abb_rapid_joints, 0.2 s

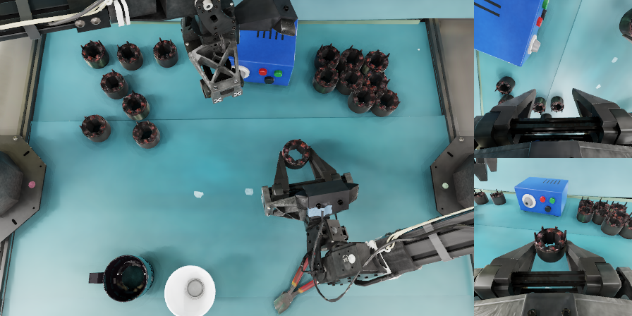R joints 24 30 28 110 -84 -31, 51 -103 64, 95 16 -26, 17 -99 0, 44. L joints 22 20 -9 0 78 2, 166 41 143, 1 -2 -100, -94 -33 0, 63. Camera -129 3 677, 28 0 -96, 0 -100 0
T_ROB_R: MoveAbsJ [24.0,30.0,28.3,109.8,-84.4,-30.6], vmax, fine, tool0;
T_ROB_R: g_MoveTo 43.8;
T_ROB_L: MoveAbsJ [21.5,20.5,-9.3,-0.2,77.6,2.1], vmax, fine, tool0;
T_ROB_L: g_MoveTo 63.3;

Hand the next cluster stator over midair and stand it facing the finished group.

T_ROB_R: MoveAbsJ [24.1,30.5,29.3,112.3,-85.5,-29.3], vmax, fine, tool0;
T_ROB_R: g_MoveTo 20.5;
T_ROB_L: MoveAbsJ [25.4,19.0,-5.7,-0.3,76.1,5.1], vmax, fine, tool0;
T_ROB_L: g_MoveTo 64.2;
